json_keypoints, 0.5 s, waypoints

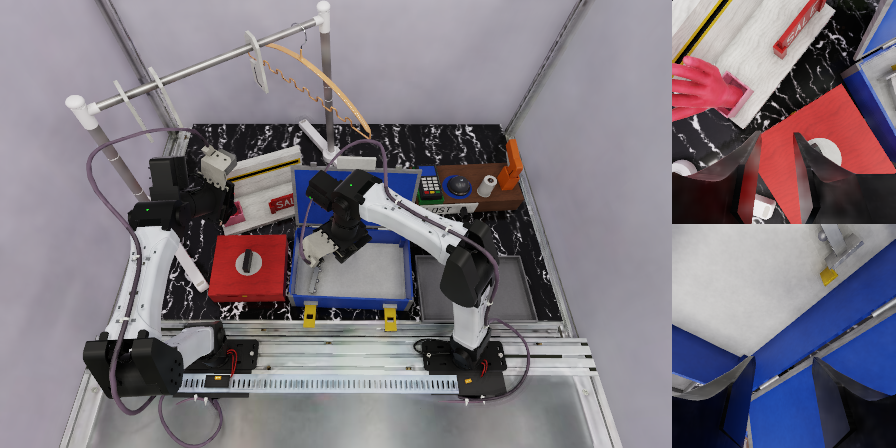R 251 -24 142, 0 10 -99, 73 68 7, 46. L 299 268 222, 66 -39 -64, -52 -85 -2, 25. Camera -171 12 947, 50 0 -86, 0 -100 0
{"right": {"points": [251.3, -36.6, 261.5, 226.9, -46.5, 139.8, 275.6, -1.7, 144.4]}, "left": {"points": [219.7, 314.2, 298.8, 287.5, 248.7, 221.1, 310.8, 287.2, 222.1]}}

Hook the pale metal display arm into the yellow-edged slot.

{"right": {"points": [265.0, 31.6, 220.3, 237.7, 7.3, 101.2, 257.3, 70.9, 102.3]}, "left": {"points": [219.7, 314.2, 298.8, 287.4, 248.7, 221.1, 310.8, 287.3, 222.1]}}
